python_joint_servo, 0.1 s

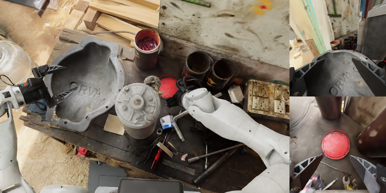R joints -32 -38 7 -106 93 40 -34, 449 -105 42, 43 26 -86, 51 -86 -1, 80. L joints 95 -42 -120 -99 -25 18 -79, 407 310 267, 53 -78 -34, -85 -51 -15, 80. Camera 94 14 1060, 32 2 -95, 6 -100 0
right.servo_j([-0.550, -0.669, 0.115, -1.846, 1.629, 0.706, -0.585])
right.gripper.move(0.080)
left.servo_j([1.666, -0.735, -2.089, -1.724, -0.435, 0.311, -1.373])
left.gripper.move(0.080)

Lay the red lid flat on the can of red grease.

left.servo_j([1.417, -0.725, -1.845, -1.706, -0.403, 0.266, -1.378])
